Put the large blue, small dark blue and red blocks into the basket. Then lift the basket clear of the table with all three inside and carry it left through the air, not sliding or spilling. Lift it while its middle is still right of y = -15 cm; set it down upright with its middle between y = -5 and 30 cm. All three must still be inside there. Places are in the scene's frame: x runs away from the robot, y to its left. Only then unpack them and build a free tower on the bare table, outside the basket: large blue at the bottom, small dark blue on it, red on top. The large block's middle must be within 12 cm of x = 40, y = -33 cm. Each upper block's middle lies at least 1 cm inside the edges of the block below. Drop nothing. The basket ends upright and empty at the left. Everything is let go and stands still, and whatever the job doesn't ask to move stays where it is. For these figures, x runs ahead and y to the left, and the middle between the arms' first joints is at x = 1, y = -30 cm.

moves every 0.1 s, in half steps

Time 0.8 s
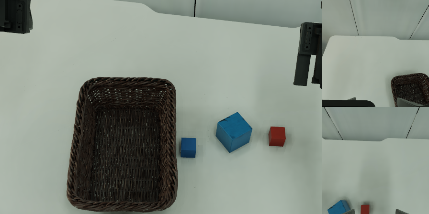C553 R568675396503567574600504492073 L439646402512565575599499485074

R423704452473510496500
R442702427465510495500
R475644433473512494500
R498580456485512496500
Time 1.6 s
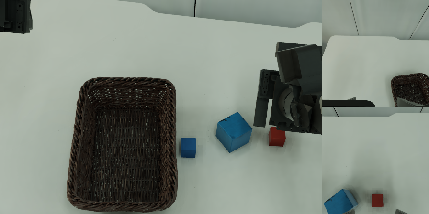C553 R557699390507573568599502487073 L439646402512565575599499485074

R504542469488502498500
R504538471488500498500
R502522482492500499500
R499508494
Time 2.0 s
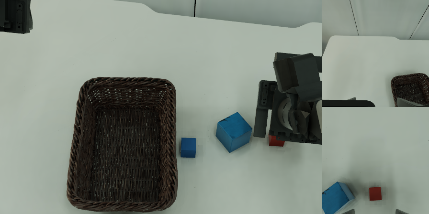C553 R558704387508576564599500487073 L439646402512565575599499485074

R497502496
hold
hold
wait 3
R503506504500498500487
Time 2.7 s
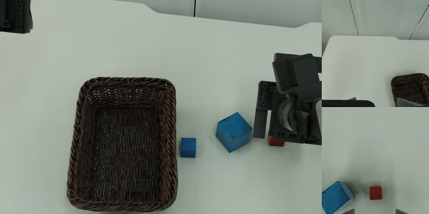C553 R558704387508577563599500487068 L439646402512565575599499485074

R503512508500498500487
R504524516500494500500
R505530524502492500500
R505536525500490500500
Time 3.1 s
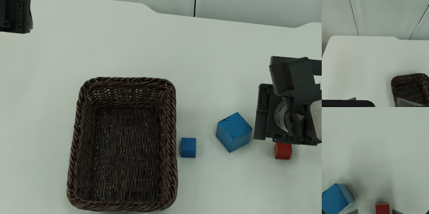C553 R557708389508576564599500488061 L439646402512565575599499485074

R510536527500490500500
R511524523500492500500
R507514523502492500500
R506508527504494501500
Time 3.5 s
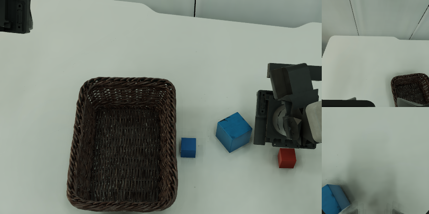C553 R558714390507578563600499491061 L439646402512565575599499485074

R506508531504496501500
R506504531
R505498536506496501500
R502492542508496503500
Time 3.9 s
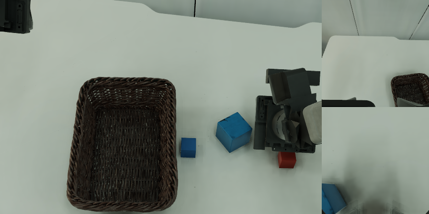C553 R559719390507579561600498492061 L439646402512565575599499485074

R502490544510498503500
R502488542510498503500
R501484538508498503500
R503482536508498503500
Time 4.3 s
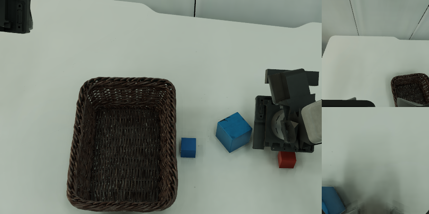C553 R559720391506579561600498492061 L439646402512565575599499485074

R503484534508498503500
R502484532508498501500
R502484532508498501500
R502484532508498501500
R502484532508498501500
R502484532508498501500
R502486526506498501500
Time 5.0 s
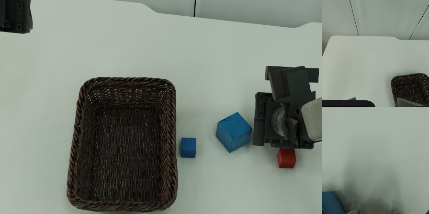C553 R559719393506578563600499492061 L439646402512565575599499485074

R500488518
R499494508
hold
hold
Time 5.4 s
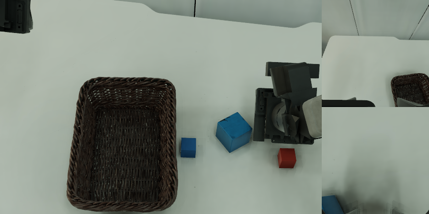C553 R559718395505577564600499493061 L439646402512565575599499485074

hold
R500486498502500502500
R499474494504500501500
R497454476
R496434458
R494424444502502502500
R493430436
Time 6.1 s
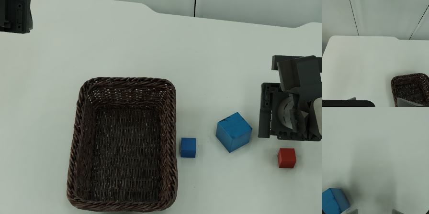C553 R559708391505577564600500493061 L439646402512565575599499485074

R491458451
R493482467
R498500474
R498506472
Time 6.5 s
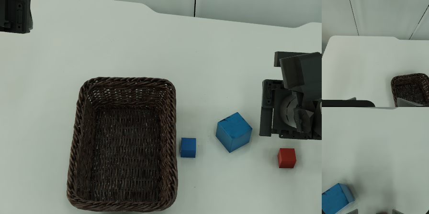C553 R559704389504576565600501494061 L439646402512565575599499485074

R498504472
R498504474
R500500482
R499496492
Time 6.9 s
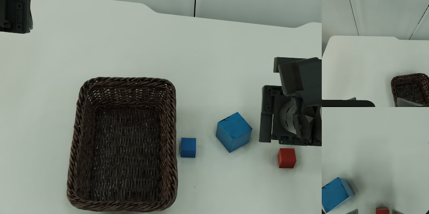C553 R558705386504577564600500493061 L439646402512565575599499485074

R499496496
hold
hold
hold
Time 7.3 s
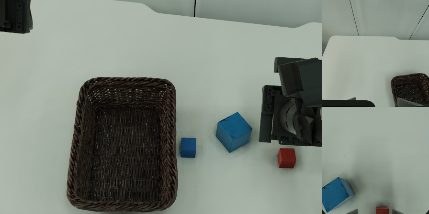C553 R558705386505576564600500492061 L439646402512565575599499485074

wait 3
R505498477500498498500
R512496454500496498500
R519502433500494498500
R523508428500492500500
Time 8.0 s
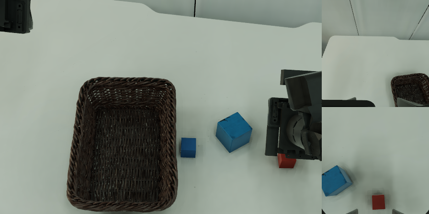C553 R561705376505577564600500493061 L439646402512565575599499485074

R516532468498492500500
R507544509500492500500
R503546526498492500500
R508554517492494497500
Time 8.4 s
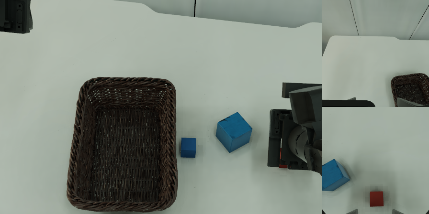C553 R561709376503575566600500495061 L439646402512565575599499485074

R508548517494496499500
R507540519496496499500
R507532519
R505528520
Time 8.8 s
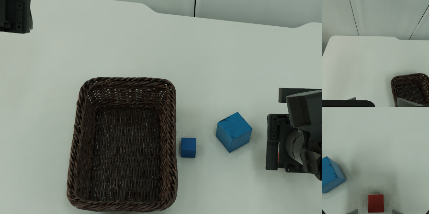C553 R562714378504576565600499496061 L439646402512565575599499485074

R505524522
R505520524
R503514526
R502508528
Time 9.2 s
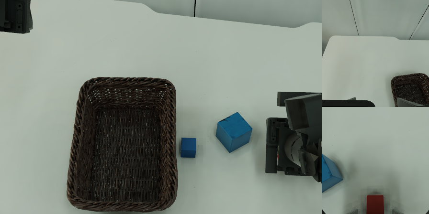C553 R562718378504577564600498496061 L439646402512565575599499485074

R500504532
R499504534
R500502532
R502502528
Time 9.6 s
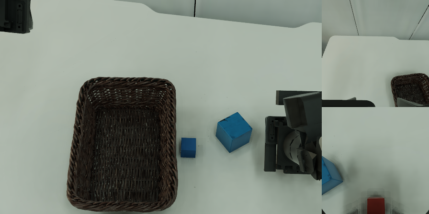C553 R562718379504577564600498496061 L439646402512565575599499485074

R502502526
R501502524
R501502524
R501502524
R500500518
